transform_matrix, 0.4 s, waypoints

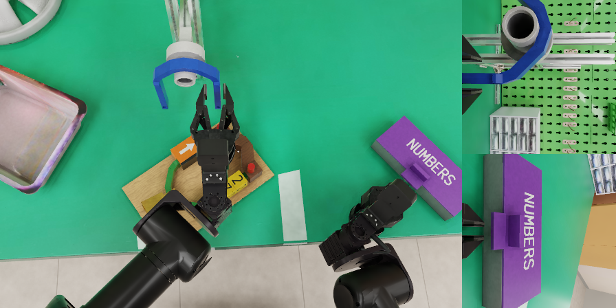R 444 -355 24, 55 -69 -47, -79 -62 -1, 10. L 609 18 178, 100 -2 3, -2 -100 0, 31. Camera 207 4 978, 33 -1 -94, -4 -100 0
right matrix: 0.285 -0.785 0.549 0.444 -0.372 -0.619 -0.692 -0.355 0.883 -0.007 -0.469 0.024; gripper: 0.010
left matrix: -0.029 -0.022 0.999 0.609 0.004 -1.000 -0.022 0.018 1.000 0.004 0.029 0.178; gripper: 0.031

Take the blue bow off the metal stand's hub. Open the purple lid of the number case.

right matrix: 0.301 -0.789 0.536 0.454 -0.395 -0.614 -0.683 -0.366 0.868 -0.006 -0.496 0.048
left matrix: -0.029 -0.024 0.999 0.614 0.007 -1.000 -0.024 0.015 1.000 0.006 0.029 0.179; gripper: 0.000
